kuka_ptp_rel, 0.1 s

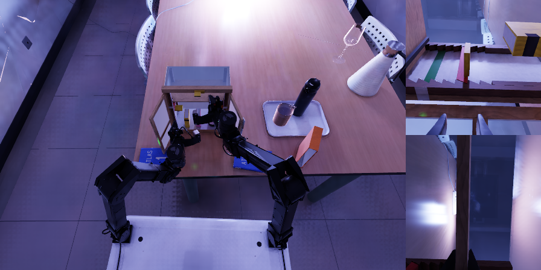R joints 32 105 68 38 11 -90, 501 -39 243, 94 35 -3, 3 0 100, 7. L joints -41 108 46 67 -49 93, 422 112 158, 99 15 1, 1 -1 -100, 24. Camera -100 -38 962, 51 3 -86, 3 -100 -2

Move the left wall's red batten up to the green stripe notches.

R: PTP_REL {A1 0.00, A2 -0.29, A3 0.60, A4 -0.74, A5 -0.03, A6 -0.04}
R: GRIP(0.0)
L: PTP_REL {A1 -0.09, A2 1.03, A3 2.13, A4 -1.39, A5 -0.98, A6 -0.14}
L: GRIP(23.6)
